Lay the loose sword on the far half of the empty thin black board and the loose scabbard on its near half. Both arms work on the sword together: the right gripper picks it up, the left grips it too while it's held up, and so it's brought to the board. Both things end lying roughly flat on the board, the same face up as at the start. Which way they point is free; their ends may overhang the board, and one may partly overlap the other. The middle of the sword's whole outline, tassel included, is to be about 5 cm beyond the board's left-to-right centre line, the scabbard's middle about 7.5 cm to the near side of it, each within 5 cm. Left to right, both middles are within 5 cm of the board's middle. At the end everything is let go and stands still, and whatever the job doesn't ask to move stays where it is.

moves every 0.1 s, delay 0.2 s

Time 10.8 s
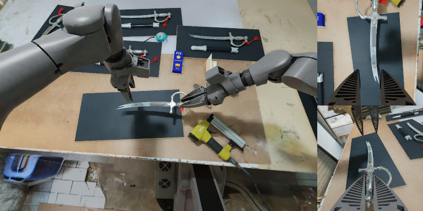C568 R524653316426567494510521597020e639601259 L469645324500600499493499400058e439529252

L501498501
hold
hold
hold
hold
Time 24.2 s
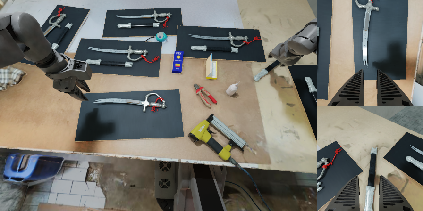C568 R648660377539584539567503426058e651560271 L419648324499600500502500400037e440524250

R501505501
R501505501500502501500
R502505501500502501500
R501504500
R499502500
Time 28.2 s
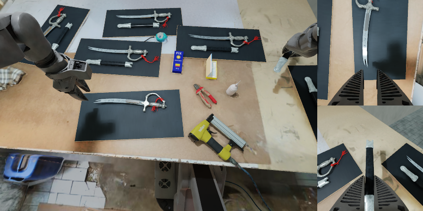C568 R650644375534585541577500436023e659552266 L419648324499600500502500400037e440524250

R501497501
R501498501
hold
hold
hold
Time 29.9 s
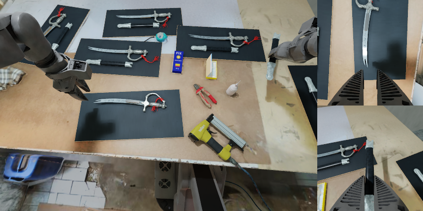C568 R628642369520583552594499465023e663543261 L419648324499600500502500400037e440524250

R473498488501487500490e501485496
R471493491501488500490
R467495490501486500490
R473499488500488500490
R473499487500488500490
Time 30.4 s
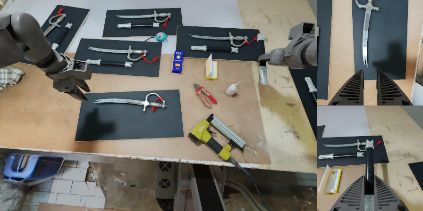C568 R614641363508582556599499487023e664539259 L419648324499600500502500400037e440524250

R469498487501485500490
R474499488500488500490
R474499487500489500490
R468498486501486500490
R472500487500487500490
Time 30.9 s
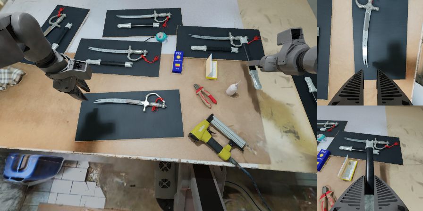C568 R600640358495582558600499509023e665537258 L419648324499600500502500400037e440524250

R473500486500488500490
R469500485500486500490
R471500486500487500490e499506502
R471500486500488500490e498507503
R469505481499487500490
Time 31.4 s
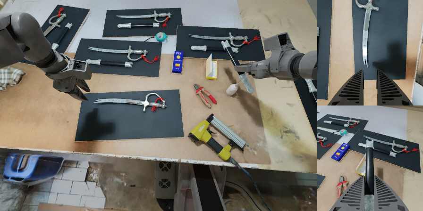C568 R585639353481581556595499532023e664536259 L419648324499600500502500400037e440524250

R469504482499487500490
R468503484500488500490
R467503483500487500490
R467504482499487500490
R468504482499488500490e492508509
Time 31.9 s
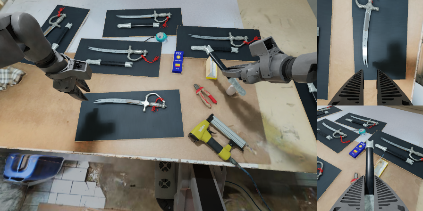C568 R569639346469580552586499552023e662537261 L419648324499600500502500400037e440524250

R467504483500488499490e491510510
R471507481499489499490
R470507481499489500490
R468505482499488500490
R469505483499489499490
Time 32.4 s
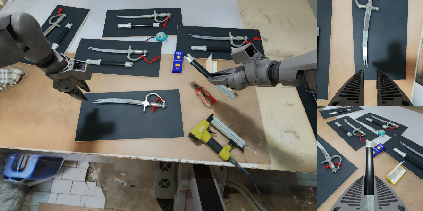C568 R553639339459580544573499569023e657538266 L419648324499600500502500400037e440524250

R469505484499490499490
R467506482499489500490e484510512
R469506482499490500490e485512511
R472509480499491499490
R469508480499490499490
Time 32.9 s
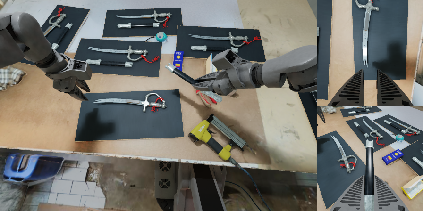C568 R536640332452580535558499581023e649539272 L419648324499600500502500400037e440524250

R469507481499490499490
R470507482499491499490
R468507481499491499490
R470507481499492499490e478513509
R470508480499492499490e477515509
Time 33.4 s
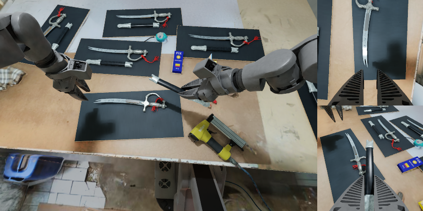C568 R521642324448581527544499590023e639541277 L419648324499600500502500400037e440524250

R470511479499492498490
R470509480499492499490
R469508480499491499490
R469509480499491499490
R470508481500492499490e474514504
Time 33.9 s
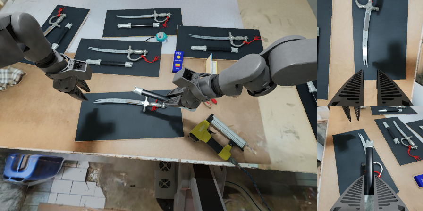C568 R506645316446582519531499595023e627545281 L419648324499600500502500400037e440524250

R471511481500493499490e474517503
R471516480499493499490
R471515480499493499490
R471516481499493499490
R472519481499493499490
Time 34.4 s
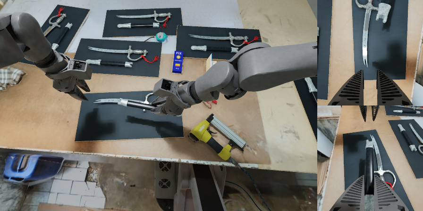C568 R491650308445583512518499598023e614550283 L419648324499600500502500400037e440524250

R474520482499494499490
R476524483499495499490e474525494
R476526483499495499490e474528492
R479525482498496499490
R480526483499496499490
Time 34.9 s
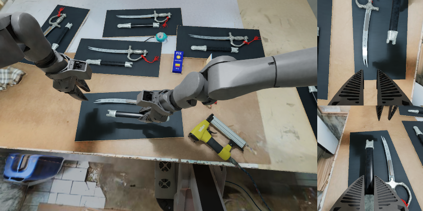C568 R477659302445583506508498600023e600558281 L419648324499600500502500400037e440524250

R481529485499496499490
R486519489
R489515490e490522491
R489518491500498500490e489525489
R491520489
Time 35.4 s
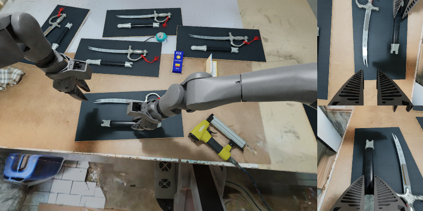C568 R469669297446584502502499600023e590567277 L419648324499600500502500400037e440524250

R492515491
R496510494
R498505496
R500503498499499500520
R500502498499499500520e501508498
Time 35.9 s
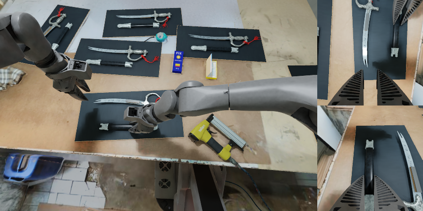C568 R465675295446584501500499600023e586574274 L419648324499600500502500400037e440524250

R500502498500500500518e501508498
R502504497
R502502498
R501501498
hold
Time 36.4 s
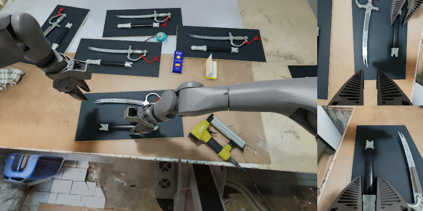C568 R465676294446584501499499600041e586575274 L419648324499600500502500400037e440524250

R503487499
R506472500
R513460504
R518455506e522480514
R521455507e525482512
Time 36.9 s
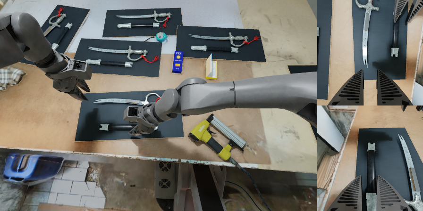C568 R466669293446584500499500600041e589572276 L419648324499600500502500400037e440524250

R525460506
R523463505
R520466506
R512481505
R505493504e504500501
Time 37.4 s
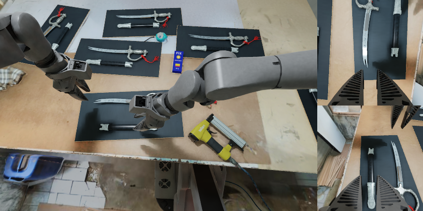C568 R476649293446584500499500600041e599563281 L419648324499600500502500400037e440524250

R501498502
hold
hold
hold
hold
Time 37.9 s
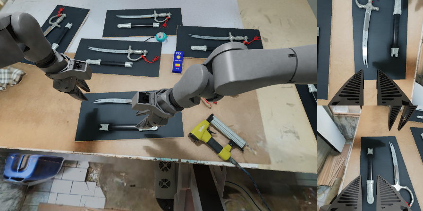C568 R478645294446584500500499600041e602561282 L419648324499600500502500400037e440524250

hold
hold
hold
hold
hold
hold
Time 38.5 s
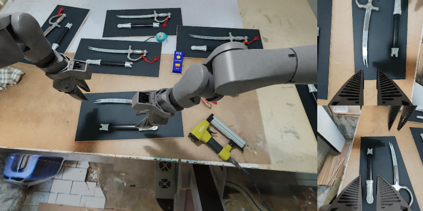C568 R478645294446584500500499600041e602561282 L419648324499600500502500400037e440524250

hold
hold
hold
hold
hold
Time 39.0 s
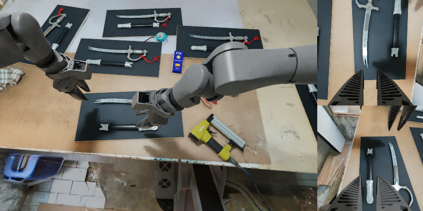C568 R478645294446584501500499600041e602561282 L419648324499600500502500400037e440524250

hold
hold
hold
hold
hold
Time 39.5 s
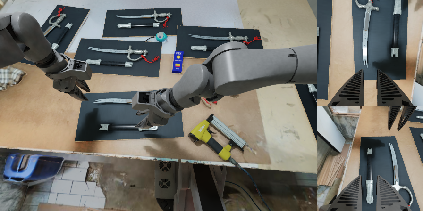C568 R478645294446584501500499600041e602561282 L419648324499600500502500400037e440524250

done
